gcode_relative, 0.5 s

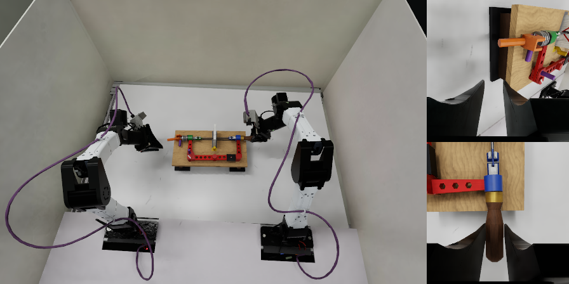R 394 -170 99, -2 71 -71, 100 2 -1, 26. L 330 237 98, 38 -59 -71, 5 -76 65, 27. Camera -108 -23 984, 47 2 -88, 5 -100 0

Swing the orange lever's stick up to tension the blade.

T1 G91 G1 X0.0 Y0.0 Z0.0 A0.0 B0.0 C0.0 S13.7
T2 G91 G1 X-4.3 Y4.5 Z-0.8 A-14.4 B14.6 C19.9 S26.7
